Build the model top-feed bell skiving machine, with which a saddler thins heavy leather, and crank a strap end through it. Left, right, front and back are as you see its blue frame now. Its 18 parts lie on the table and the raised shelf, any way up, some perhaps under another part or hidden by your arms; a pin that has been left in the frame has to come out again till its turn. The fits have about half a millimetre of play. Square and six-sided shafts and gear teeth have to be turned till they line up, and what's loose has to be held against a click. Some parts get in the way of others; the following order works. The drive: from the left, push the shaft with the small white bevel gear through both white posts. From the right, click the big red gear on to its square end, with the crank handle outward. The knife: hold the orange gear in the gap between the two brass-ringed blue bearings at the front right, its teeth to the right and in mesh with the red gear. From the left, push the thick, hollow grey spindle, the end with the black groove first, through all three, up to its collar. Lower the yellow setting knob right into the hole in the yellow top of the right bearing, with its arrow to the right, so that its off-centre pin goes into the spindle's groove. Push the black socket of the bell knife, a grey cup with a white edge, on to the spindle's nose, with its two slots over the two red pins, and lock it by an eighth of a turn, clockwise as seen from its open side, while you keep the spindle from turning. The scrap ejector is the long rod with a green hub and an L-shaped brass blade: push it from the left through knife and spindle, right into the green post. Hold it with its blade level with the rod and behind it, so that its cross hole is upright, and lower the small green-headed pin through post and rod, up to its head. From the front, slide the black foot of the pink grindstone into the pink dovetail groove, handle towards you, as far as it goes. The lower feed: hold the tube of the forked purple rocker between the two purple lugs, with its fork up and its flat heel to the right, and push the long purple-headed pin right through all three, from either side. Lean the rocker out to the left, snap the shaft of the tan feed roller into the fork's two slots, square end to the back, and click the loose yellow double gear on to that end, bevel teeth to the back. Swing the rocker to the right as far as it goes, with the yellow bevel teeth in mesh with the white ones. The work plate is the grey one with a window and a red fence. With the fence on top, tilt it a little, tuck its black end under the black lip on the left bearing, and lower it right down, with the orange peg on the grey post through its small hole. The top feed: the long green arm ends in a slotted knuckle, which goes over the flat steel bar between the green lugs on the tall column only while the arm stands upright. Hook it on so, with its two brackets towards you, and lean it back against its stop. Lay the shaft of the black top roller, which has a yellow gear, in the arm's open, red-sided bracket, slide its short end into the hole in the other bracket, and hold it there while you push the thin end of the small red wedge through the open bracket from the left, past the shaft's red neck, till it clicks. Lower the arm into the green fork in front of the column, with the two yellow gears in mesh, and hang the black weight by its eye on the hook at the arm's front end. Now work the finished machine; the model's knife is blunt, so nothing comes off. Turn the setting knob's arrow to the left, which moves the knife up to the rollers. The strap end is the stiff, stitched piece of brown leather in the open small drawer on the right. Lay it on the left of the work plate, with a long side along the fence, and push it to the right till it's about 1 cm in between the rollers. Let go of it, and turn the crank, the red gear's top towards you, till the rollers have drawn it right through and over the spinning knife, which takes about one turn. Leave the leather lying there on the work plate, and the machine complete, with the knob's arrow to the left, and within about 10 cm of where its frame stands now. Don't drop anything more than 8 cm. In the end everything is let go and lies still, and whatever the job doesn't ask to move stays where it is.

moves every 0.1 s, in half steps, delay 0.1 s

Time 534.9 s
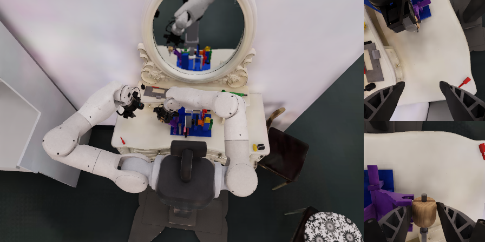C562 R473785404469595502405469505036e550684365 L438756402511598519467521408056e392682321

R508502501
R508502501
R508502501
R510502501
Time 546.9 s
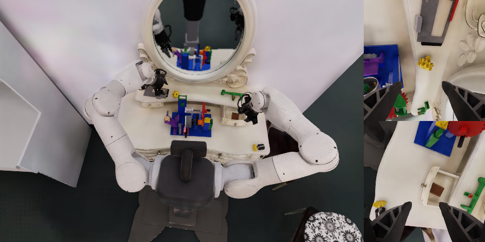C562 R588756394491598520477479595046e614667310 L481760442544586527504468595063e425675359

L520536518519526508500
L513534515515522507500
L507530511513516507500e523504512
L505516508508508505500e517496507
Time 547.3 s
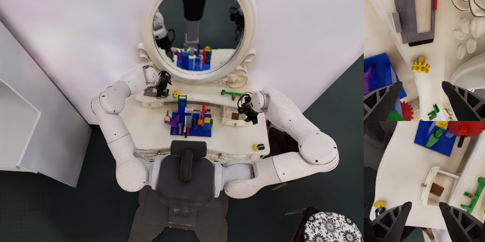C562 R588756394491598520477479595046e614667310 L484767445544585530521458588063e429677362

L502512506506508503500
L505510508508508503500
L506514505506508503500
L506514501504508504500
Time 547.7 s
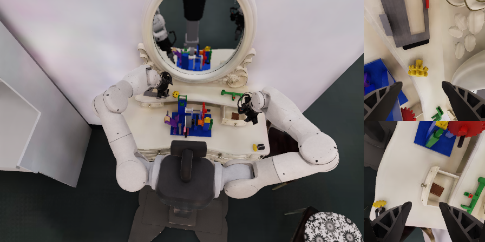C562 R588756394491598520477479595046e614667310 L485769446544584532526454585063e431677363

L502512504504506502500
L502510506504506502500
L502510504504506504500
L502510504504506504500
